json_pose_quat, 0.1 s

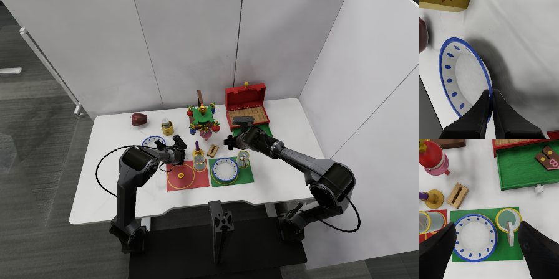R 305 -130 193, 47 8 -88, 0 -100 -8, 70. L 384 223 25, 49 49 -72, -51 -51 -69, 3. Camera -181 10 975, 55 -2 -84, -7 -100 -1
{"right": {"position": [0.305, -0.130, 0.193], "rotation": [0.041, -0.969, 0.009, -0.243], "gripper": 0.070}, "left": {"position": [0.384, 0.223, 0.025], "rotation": [0.344, -0.856, 0.357, -0.145], "gripper": 0.003}}

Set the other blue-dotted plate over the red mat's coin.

{"right": {"position": [0.305, -0.131, 0.193], "rotation": [0.041, -0.969, 0.009, -0.244], "gripper": 0.071}, "left": {"position": [0.379, 0.222, 0.044], "rotation": [0.346, -0.853, 0.362, -0.144], "gripper": 0.000}}
